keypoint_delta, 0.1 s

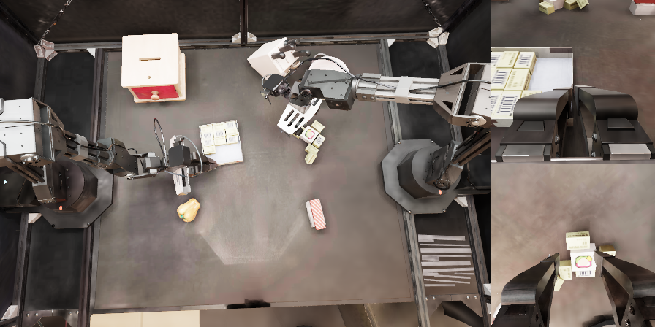R 146 862 298, 4 100 -7, 63 3 78, 38. L -88 890 196, 90 43 13, 15 -1 -99, 1. Camera 917, 0 98 22, 100 0 0

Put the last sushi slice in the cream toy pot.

R501499503497499496504500502 L500500500499500504501500496
